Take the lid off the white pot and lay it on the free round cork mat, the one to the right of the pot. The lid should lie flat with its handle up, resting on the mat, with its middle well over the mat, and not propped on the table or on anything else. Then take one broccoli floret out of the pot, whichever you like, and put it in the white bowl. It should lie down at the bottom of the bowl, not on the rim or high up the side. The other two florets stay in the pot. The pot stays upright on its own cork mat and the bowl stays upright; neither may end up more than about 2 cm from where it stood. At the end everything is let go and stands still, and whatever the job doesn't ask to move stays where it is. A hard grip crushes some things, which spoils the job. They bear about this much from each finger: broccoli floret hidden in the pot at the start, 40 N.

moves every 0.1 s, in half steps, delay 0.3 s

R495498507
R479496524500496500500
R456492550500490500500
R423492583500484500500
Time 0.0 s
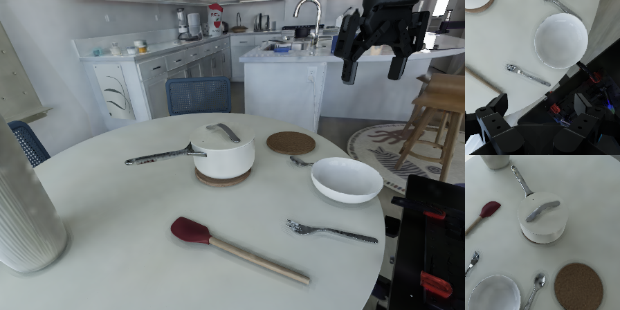C530 R564525353500600498598500520085

R391496614500476500500
R358506642502470501500
R328524666502466501500
R300548679502462501500
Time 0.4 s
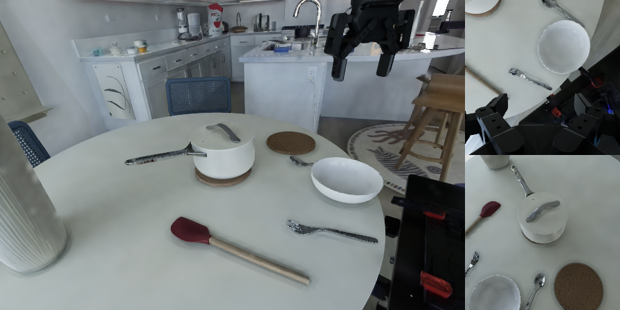C530 R559524358500600498597500524085

R339546640502470501500
R327570640500470500500
R315594636500468500500
R298620638500466500500
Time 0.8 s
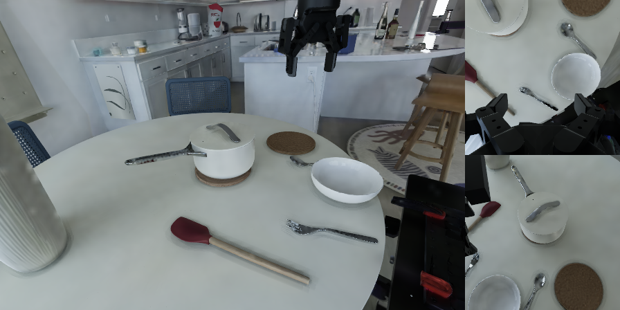C530 R540525377500600499593500536085

R337602605500472500500
R336618596502472501500
R342626584502474501500
R348634575502474501500
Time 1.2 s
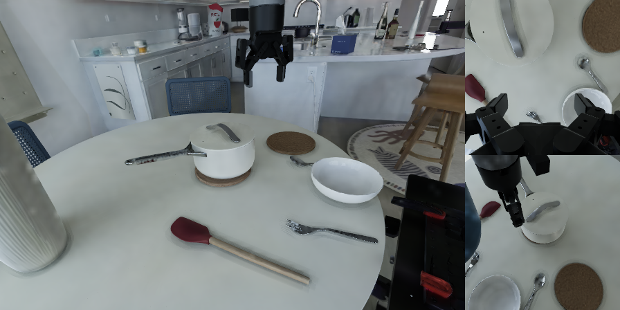C530 R519535394500600499588500548085

R365628562500476500500
R395604545500482500500
R431572526500488500500
R459544513500492500500
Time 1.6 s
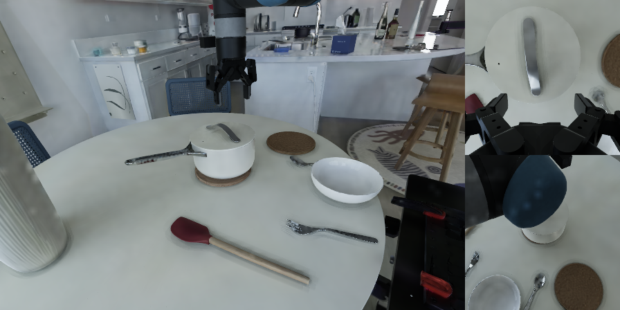C530 R499549405500600500582500557085

R479526505
R491514501
R496508501
R498506499
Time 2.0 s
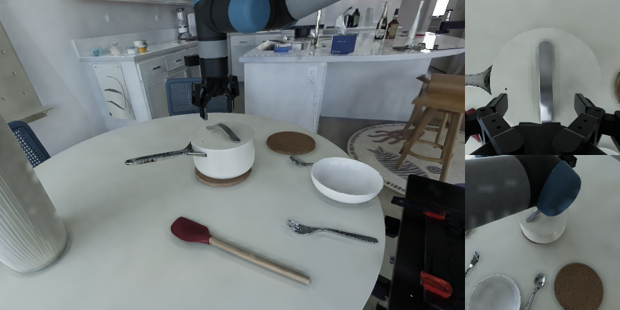C530 R490559409499600500579500562085

R498504499
hold
hold
hold
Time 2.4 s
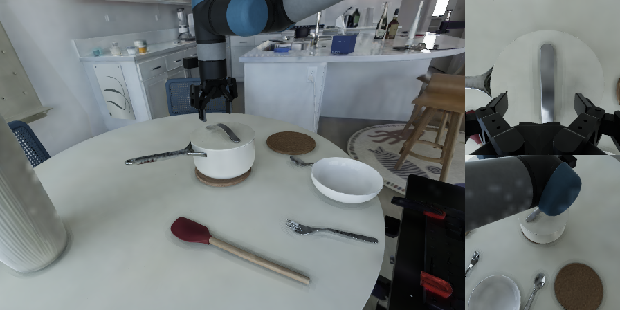C530 R489560409499600500578500563085

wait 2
R511506500501500498479
R521512501501500498479
R527516501501498498479
R525526502
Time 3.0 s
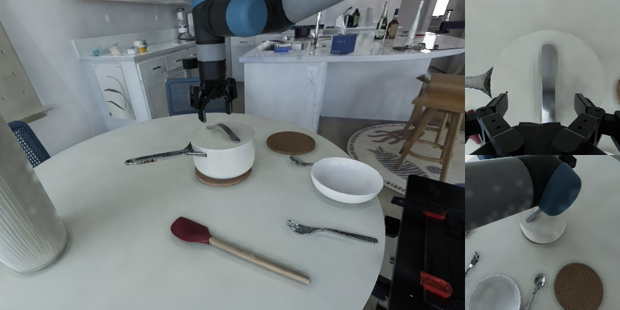C530 R488560409500600500578500563085

R518532502500500500466
R514530503500500500478
R510526501500500500478
R508524501500500500478
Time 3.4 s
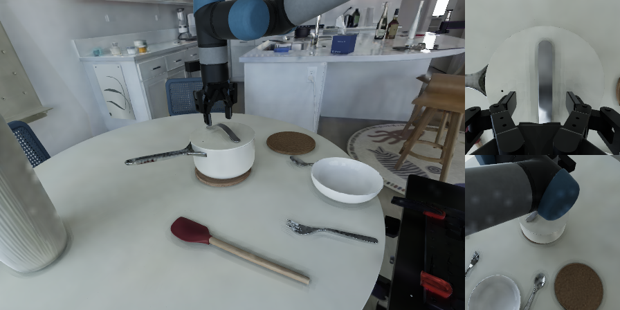C530 R490562409500600500577500563064

R506520500498500499487
R506518500
R506514502498502499460
R506510502500502500460
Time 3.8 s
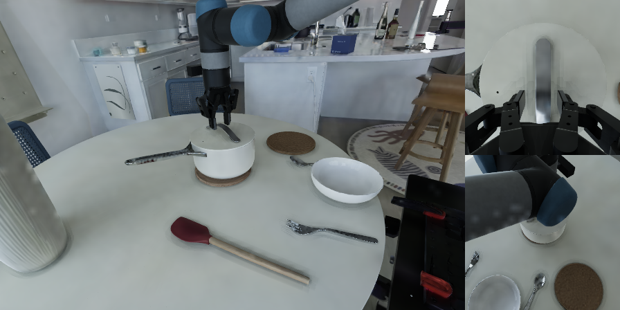C530 R491565409500600500577500564042

R506508502501502498460
R506506502
R506506502501500498467
R504506499498500499480
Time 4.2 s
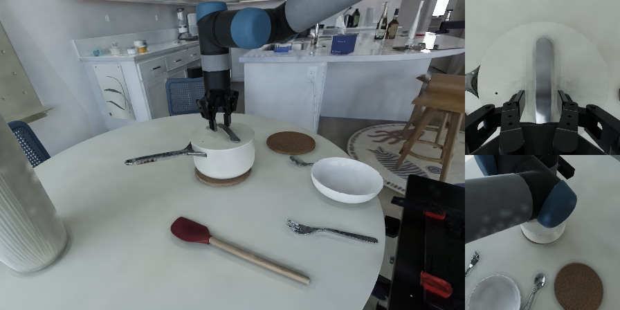C530 R491566409500600500577500564038

R504506499498500499480
R504506499498500499480
R504506499
R504506499
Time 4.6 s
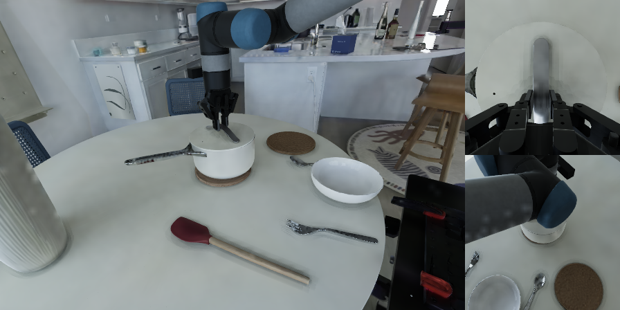C530 R491566410500600500577500564021

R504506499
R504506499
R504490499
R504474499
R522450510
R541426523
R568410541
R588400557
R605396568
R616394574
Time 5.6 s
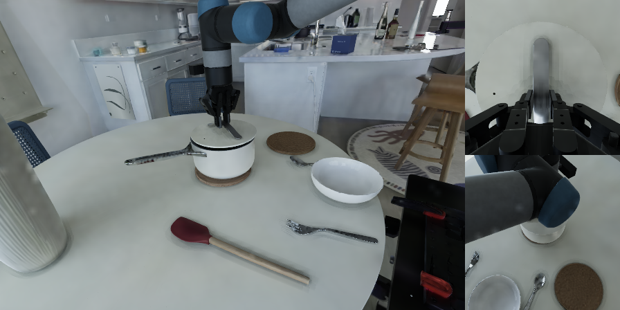C530 R494563410501600499577500563021

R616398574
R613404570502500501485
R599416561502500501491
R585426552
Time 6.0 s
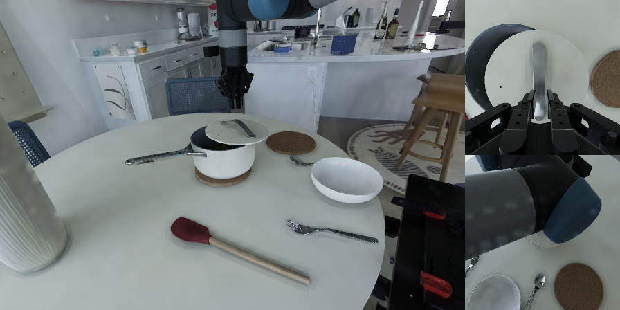C530 R505552418501600499577500563012

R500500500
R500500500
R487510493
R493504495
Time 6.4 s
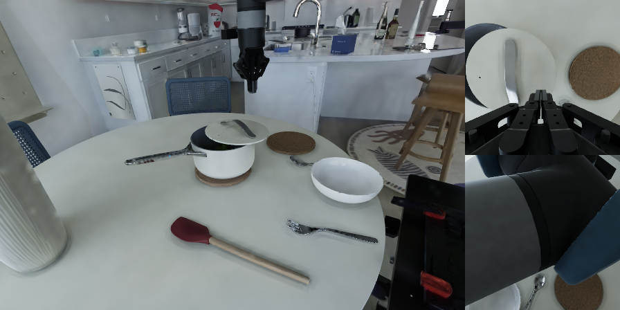C530 R517543425501600499577500563002

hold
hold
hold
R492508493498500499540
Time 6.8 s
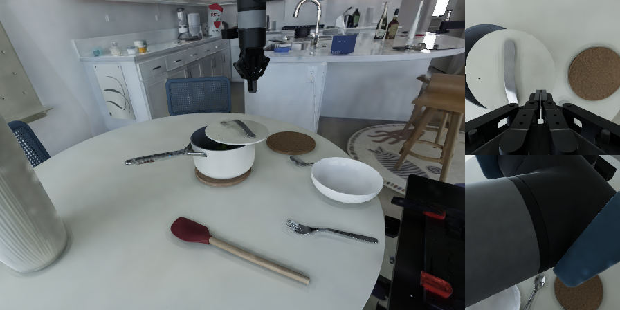C530 R517544425501600500577500563002

R485516488497500501540
R478524484497500503540
R477528481497500503540
R473530480497500503540
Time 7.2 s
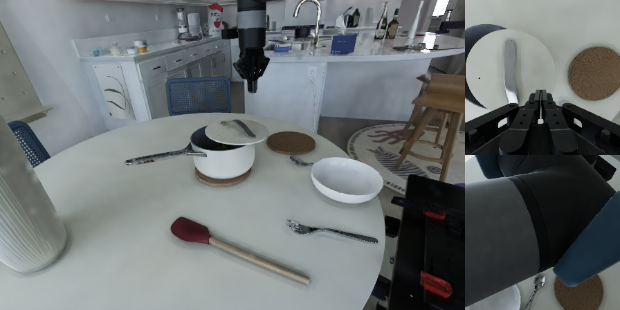C530 R516544425501600500577500563002

R471532479497500503540
R471534479497500503540
R471534479497500503540
R473532480497500503539
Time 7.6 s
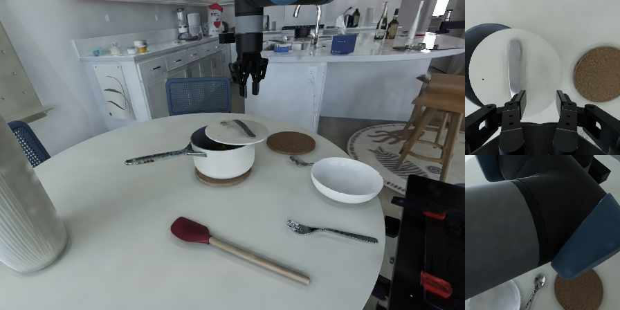C530 R514547423500600498577501563041

R477528481497500503528
R480524484497500503513
R482522485
R483520488
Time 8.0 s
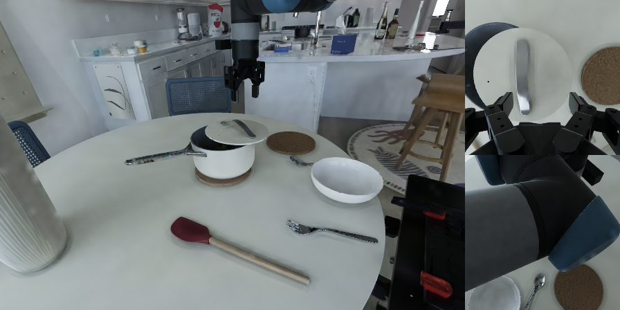C530 R511551420498600497577503563076

R483520488
R485518488497500503500
R485516488
R487516489
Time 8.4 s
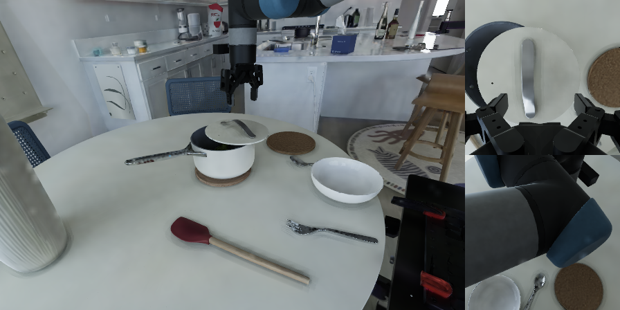C530 R508553419497600496577504563085

R488514492
R490514492
R490512492
R492510493
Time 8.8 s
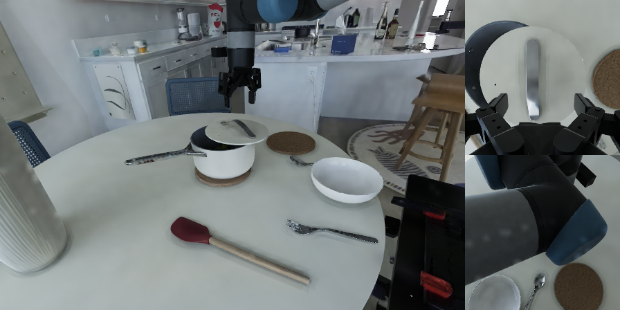C530 R507555418497600495577506563085

R492510493
R492508493
R493508495
R493508495
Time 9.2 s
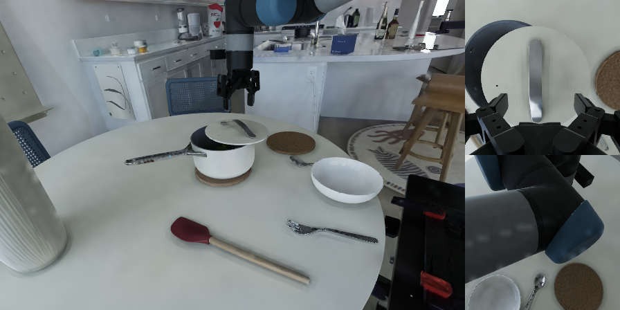C530 R506556417496600495577506563085

R493508495499500502500
R493508495
R494506494
R494506494
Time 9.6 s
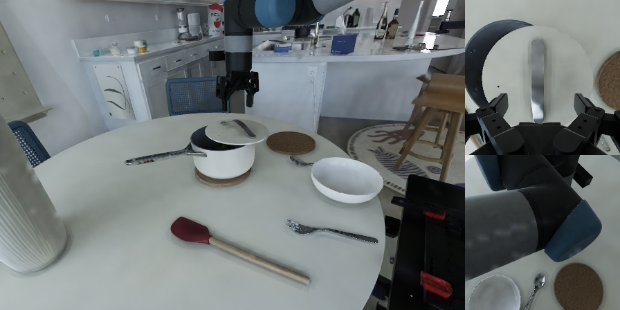C530 R505557416496600495577506563085

R494506494
R493508495
R495508496
R495508496497500501500
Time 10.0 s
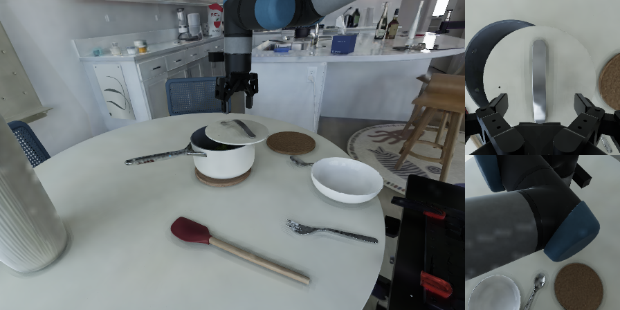C530 R504558416496600495577506563085

R495506496
R497504497
R499502497
hold
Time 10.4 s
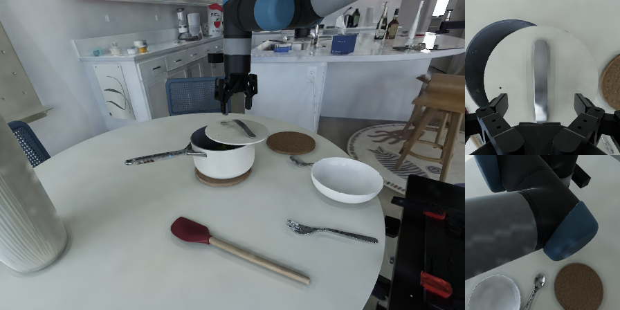C530 R504559416495600495577507563085

hold
hold
R501512498500500500479
R503524499500500500479
R503526499500500500479
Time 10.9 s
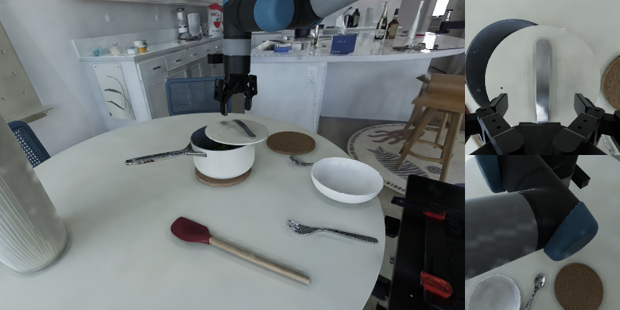C530 R503559415495600494577508563085

R500532500
R500534500500500500466
R500532500500500500479
R500528500500500500479
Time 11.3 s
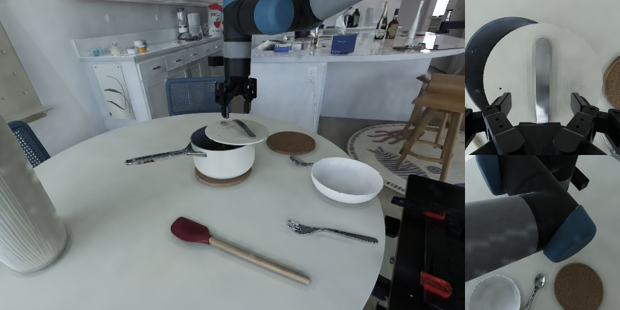C530 R504561415495600494577508563070

R500522500500500500479
R500516500502500501488
R499510502502500501460
R499506502502500501460
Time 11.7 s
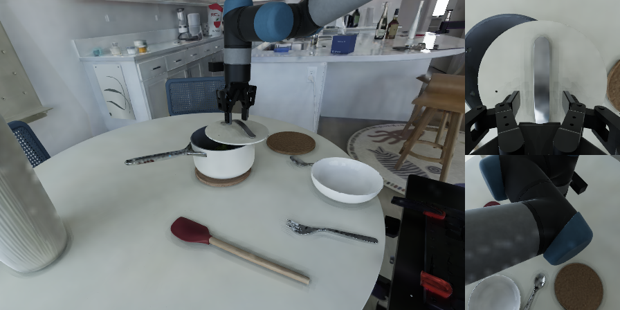C530 R504565415495600494577508563049

R499504502500500500460
hold
R500502500500500500467
R500500500500500500480
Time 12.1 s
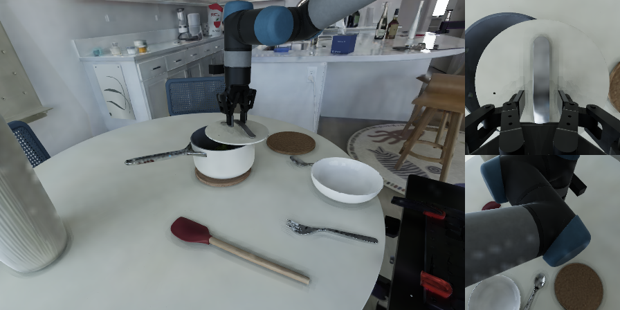C530 R504566415495600494577508563038

R500500500500500500480
R500500500500500500480
hold
hold
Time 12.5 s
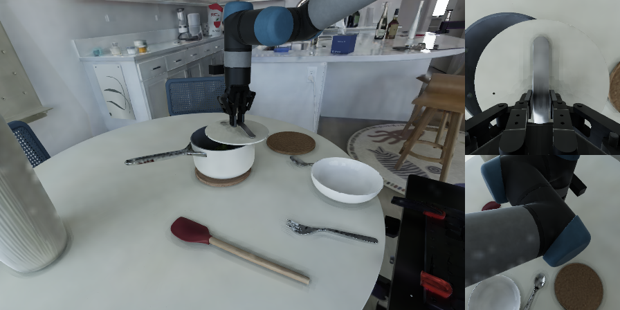C530 R504566415495600494577508563021

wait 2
R500488500
R500478500
R510452508503500497490
R518426515508500494490
R547402534511500493490
R571388551513500492490
R590388562511500493490
R598392569510500495490
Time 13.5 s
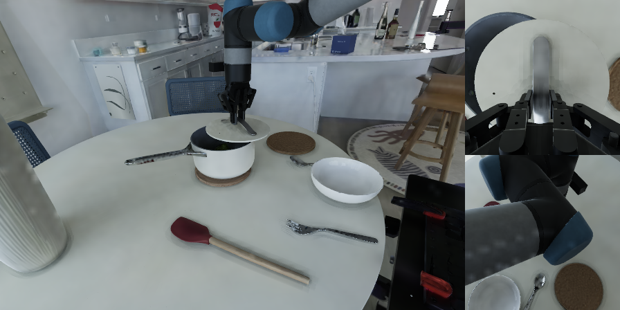C530 R505563415496600494577506563021

R593406565507500498490
R585418558
R567436545
R549448535
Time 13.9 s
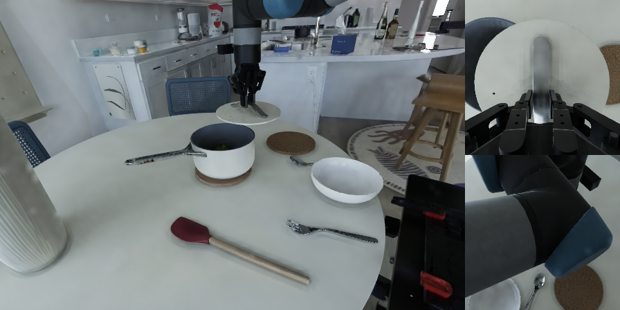C530 R514552421500600498577501563021

R532462524
R520470516
R511478510
R506480506
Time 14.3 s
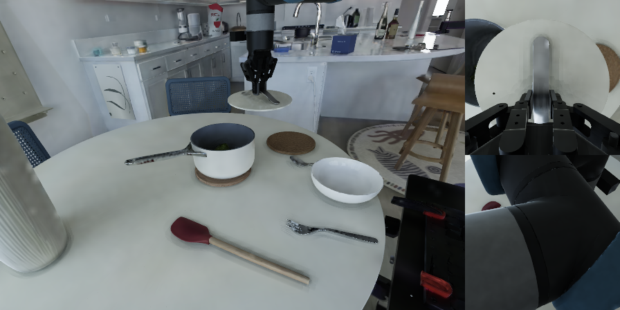C530 R523545427500600499577501563021

R502482505
R502484505
R501486504
R501490503
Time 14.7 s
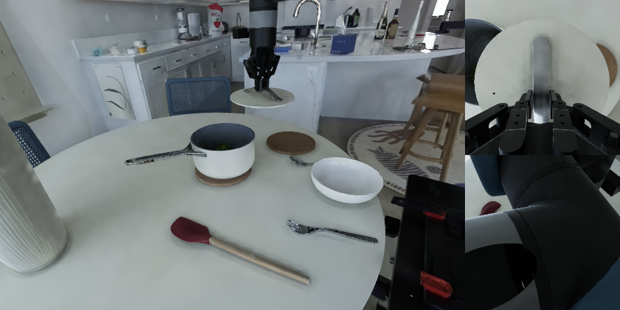C530 R524544428500600499577501563021

R501494503
hold
hold
hold
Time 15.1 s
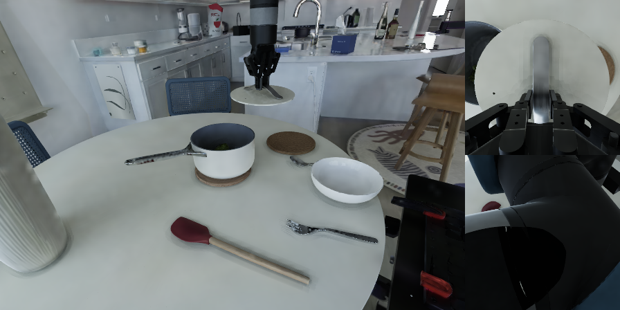C530 R524542428500600500577500563021

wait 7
R510524512
R541582546
R584658585
R633730614
R621700596
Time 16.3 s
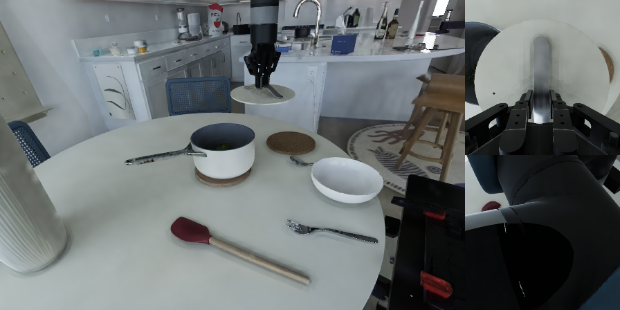C530 R525542429499600500577500563021

R646724591
R611664559
R620668550
R605642533
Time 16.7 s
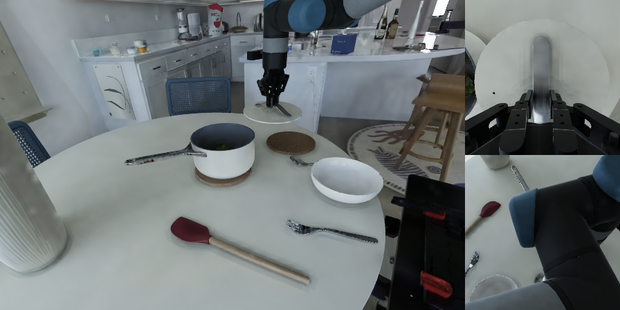C530 R537564441499600500577500563021

R577606521
R551570512
R528540504
R515520501
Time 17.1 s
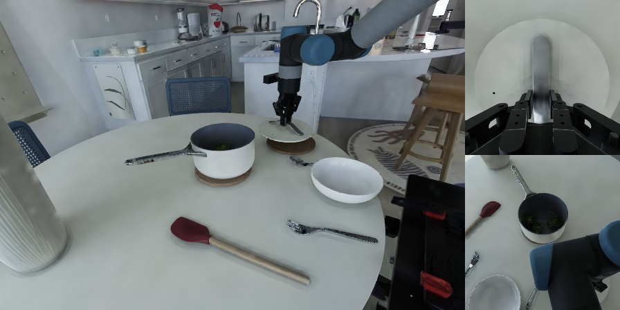C530 R551583448500600500577500563021

R507512498
R503506499
hold
hold
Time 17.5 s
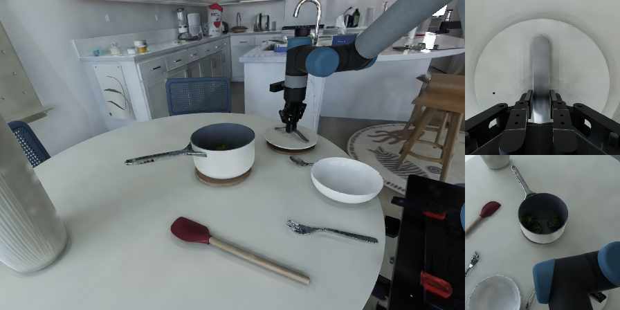C530 R555590449500600500577500563021

hold
hold
hold
hold
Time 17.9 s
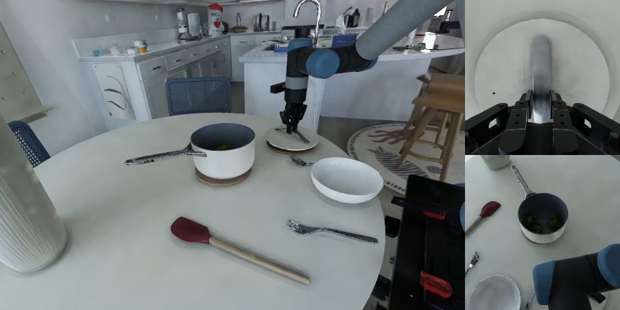C530 R556591449500600500578500563021

hold
hold
R497496501
R497496501
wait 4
R502506501
R501516503501502498490
R501520503
R502524501
R503524499
R503522499
R503518497500500500522
R501516496498500499522
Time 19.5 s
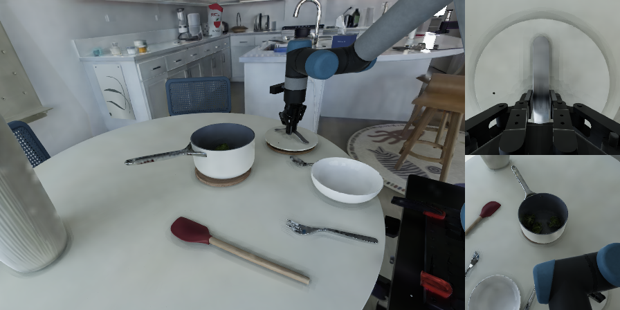C530 R555591449500600500578500563021

R502514494498500499522
R502512494498500499522
R502510494498500499520
R502510494498500499505
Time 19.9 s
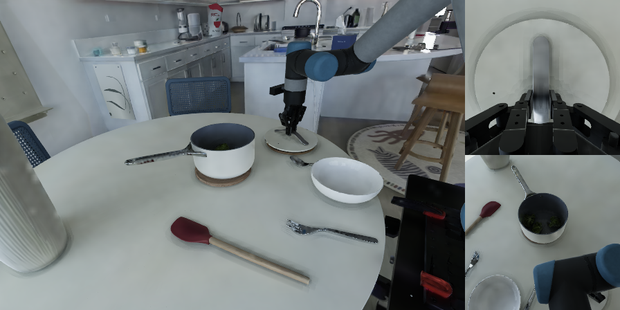C530 R555592449500600501578499563021

R501508496
R501506496
R501504498
hold
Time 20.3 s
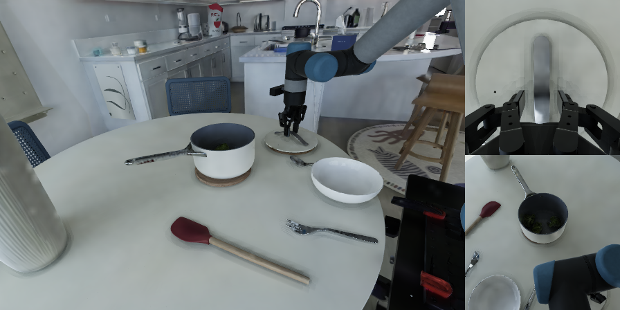C530 R555593449500600501578500563042

hold
hold
hold
R499474502500500500509
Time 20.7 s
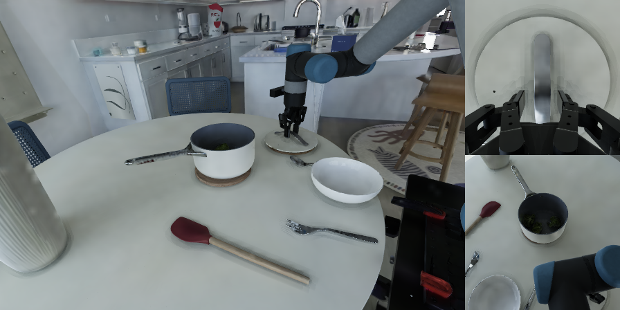C530 R556594449500600500578500563042

R499452502500500500509
R481414487500500500530
R463382474502500501530
R430372452502500501525
R405370432502500501521
R418400443502500501513
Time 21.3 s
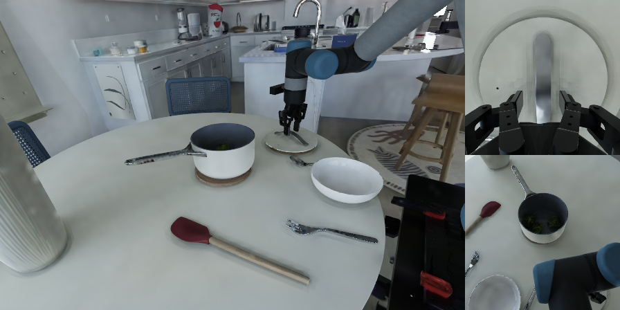C530 R555590448500600499578500563049

R407404433
R399404426
R386398416
R407416433
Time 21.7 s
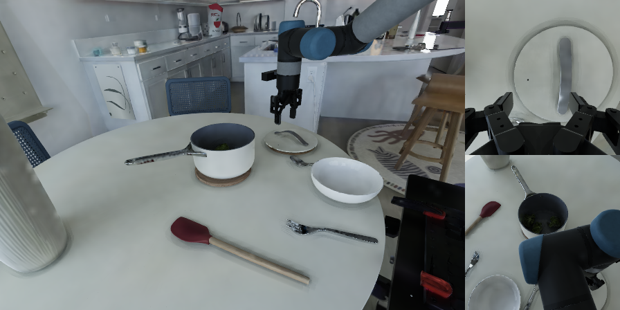C530 R546577441500600499578500563072

R402412429
R397408425
R386400416
R407418433
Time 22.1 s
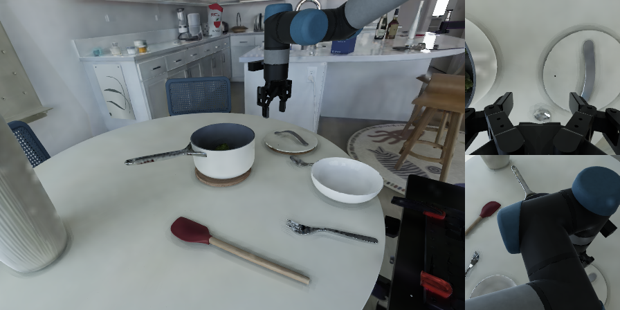C530 R534567432501600499578500563072

R407418433
R409418433
R414422437
R418424439
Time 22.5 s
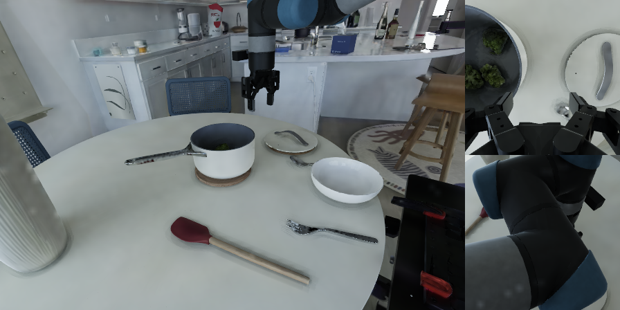C530 R522557423501600500578500563072

R435438451
R450450463
R468464476
R481474487
